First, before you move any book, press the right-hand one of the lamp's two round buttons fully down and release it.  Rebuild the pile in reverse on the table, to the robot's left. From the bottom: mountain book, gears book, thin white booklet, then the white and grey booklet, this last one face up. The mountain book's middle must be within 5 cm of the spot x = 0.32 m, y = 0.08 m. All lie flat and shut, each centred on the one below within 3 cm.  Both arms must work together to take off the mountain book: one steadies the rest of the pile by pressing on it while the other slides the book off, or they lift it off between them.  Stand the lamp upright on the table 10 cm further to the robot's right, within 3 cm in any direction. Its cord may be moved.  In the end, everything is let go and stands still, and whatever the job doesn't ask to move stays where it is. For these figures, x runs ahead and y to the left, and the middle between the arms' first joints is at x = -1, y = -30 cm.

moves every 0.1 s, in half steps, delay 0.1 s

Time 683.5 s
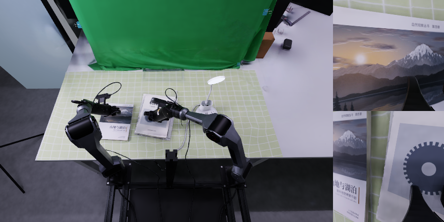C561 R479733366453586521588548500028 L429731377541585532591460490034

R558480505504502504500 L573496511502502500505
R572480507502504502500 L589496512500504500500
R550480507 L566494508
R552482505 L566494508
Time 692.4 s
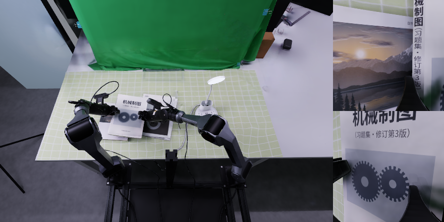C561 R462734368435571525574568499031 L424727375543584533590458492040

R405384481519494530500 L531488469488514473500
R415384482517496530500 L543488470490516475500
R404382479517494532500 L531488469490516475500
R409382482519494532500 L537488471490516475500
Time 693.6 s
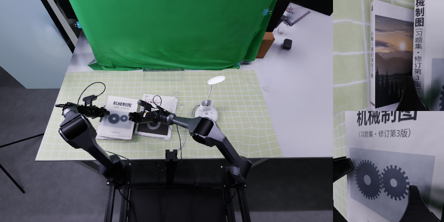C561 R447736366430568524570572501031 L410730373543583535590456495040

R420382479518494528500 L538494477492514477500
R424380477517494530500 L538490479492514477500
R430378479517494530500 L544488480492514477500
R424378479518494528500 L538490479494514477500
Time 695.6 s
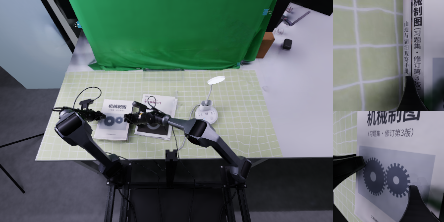C561 R441738366429567522569572504031 L403737372542584534590457494040

R456444476509496515500 L564498480490512475500
R456444476509496515500 L564496480490512475500
R456444476511496515500 L564496480490512475500
R456444476511496515500 L564498480490512475500
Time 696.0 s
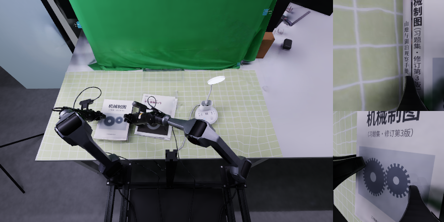C561 R441738366429567522569572504031 L403737372542584534590457494040

R467460483507496511500 L543496486494506483500
R479474488505494507500 L521494492497502492500
R488488495504494502500 L502494498500498500500
R500502502502492498500 L484494503501494506500
R508494501 L476488504501494506500
R516486495 L467478505502496504500
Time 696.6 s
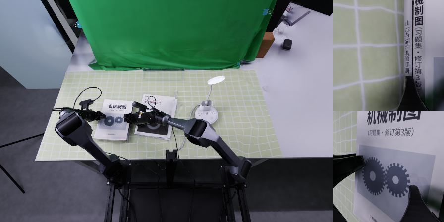C561 R441738365428567521569572506031 L403737372541584534591458495039

R523458494 L468454503
R527430494 L470434499
R542436502501502494500 L512446501
R559454510501504486500 L550464505500502502500
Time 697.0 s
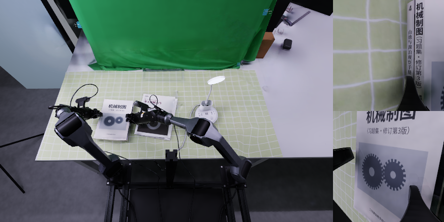C561 R446733365429568520570571506030 L399731373539585536591459496039

R567480512502504482500 L566482508
R575496513502504478500 L579492509500504504500
R577500513502504478500 L581494514
R571496513502504480500 L575494515
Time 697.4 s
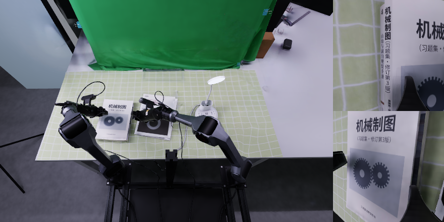C561 R457733367438575522578563504030 L411729374539586534592461493039

R573492515502506480500 L575492515502500502500
R577492515502506478500 L577492517
R573492513502506480500 L573492515502500504500
R575494515502506478500 L577492515
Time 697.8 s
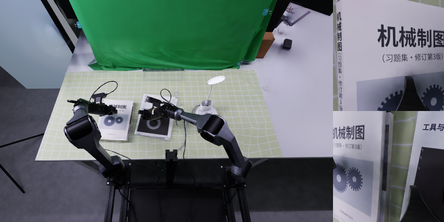C561 R469734370448582524585553501030 L425729377538586533592463491039

R577496515502506478500 L579494515502500504500
R573496513502504478500 L573494515
R575496515502506478500 L575492517
R579496515502506478500 L577492517502500502500
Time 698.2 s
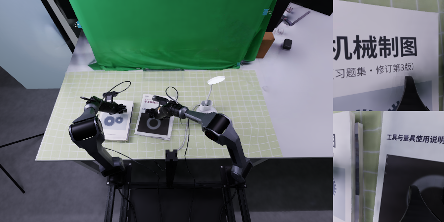C561 R481736372459587525590543499030 L438729379537587532593464490039

R575496515502506478500 L573492515
R577496515502506478500 L575494515502500504500
R575496515502506478500 L571496515
R571494513502506480500 L565496514502500504500
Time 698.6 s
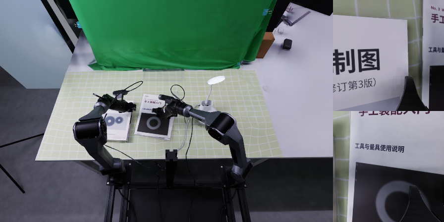C561 R491737374469591527594533496030 L449729381537587531593465489039

R551492511503504486500 L543496512
R539496508503502488500 L523510510
R532500505503502490500 L511520511
R530502505501502492500 L507526511
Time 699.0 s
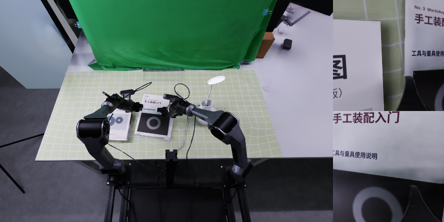C561 R500738376477593527597525495030 L457731382536588532593466489039

R526502504501502494500 L506526505
R522498504503502494500 L506524503
R520498504503502494500 L504520502
R518496504 L504518502
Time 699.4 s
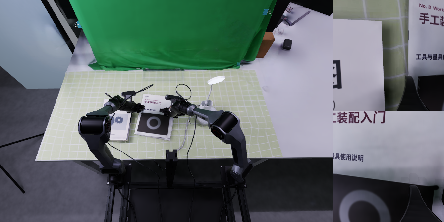C561 R503740376480594527597522494030 L458735383535588532594466489039

R516496505 L504516502
R516496505502502496500 L504516500
R509492507 L502512500
R505490507 L500508500
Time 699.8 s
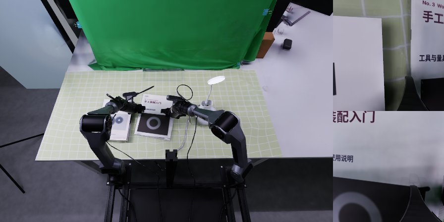C561 R505741376482595527598520494030 L459738383535588532594466489039

R504488504 L500502502
R504490504
R502490504
R502490502
R502490504
R502490504
R502490502
R502488502
R502490502
R502490504
R502490502
R502490502
R502490502
R502490504
R502490504
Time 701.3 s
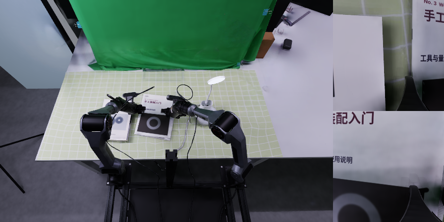C561 R506741376482595527598520494030 L459738383535588532594467489039

R502490502
R502490502
R502490502
R502490502
R502490502
R502492502
R502494500
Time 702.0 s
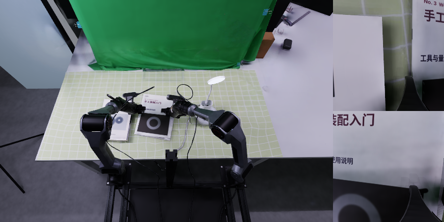C561 R506741377482594528598520494030 L459738383535588532594467489039

hold
hold
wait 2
R502504498 L502512500
R506510501 L504526502
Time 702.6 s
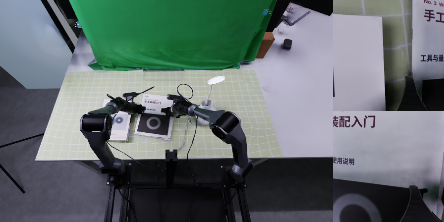C561 R506740377482594528598520494030 L459738383535588532594467489039

R504520500 L504530500
R502526502 L502530498
R502530496498500498500 L501526488496500500500
R505534488493500493500 L502524480494502499500
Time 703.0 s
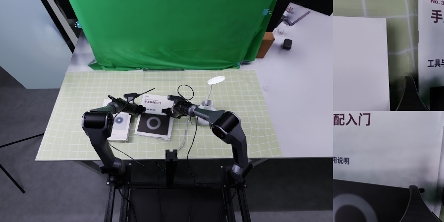C561 R507742376483594528598520494030 L459742384535588533594467488039

R497526492494500497500 L514520475490502499500
R484516495498500502500 L529518471490502497500
R468506497501498506500 L540518461487504493500
R454496500503498512500 L542516456483508490500
